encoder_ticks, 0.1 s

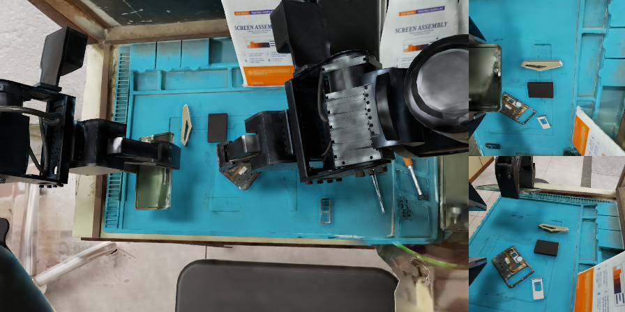R joints -67 -65 94 -128 -143 30 -33, 258 -63 110, -5 62 -78, 15 -77 -62, 51. L joints -13 47 -38 -124 142 39 73, 263 64 76, 0 -47 -88, 0 -88 47, 67. Camera 145 -197 726, 18 23 -96, 3 -97 -23
1283,1308,3123,594,424,2392,1668,51,1900,2581,1616,636,3659,2497,2880,67

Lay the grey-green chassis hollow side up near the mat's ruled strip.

1261,1347,3127,595,394,2381,1554,50,1863,2543,1557,632,3639,2452,3002,57
